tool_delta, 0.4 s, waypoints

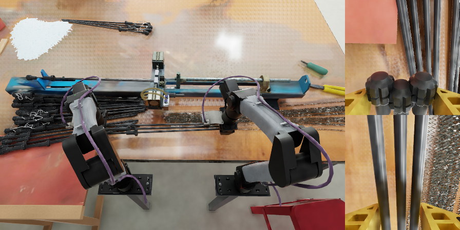R 204 779 394, -9 99 9, -4 -9 99, 34. L -296 772 377, -7 99 8, -5 -8 100, 54. Camera 854, 0 87 50, 100 0 0

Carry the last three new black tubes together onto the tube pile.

R661515529473498499499 L665515521468499499460
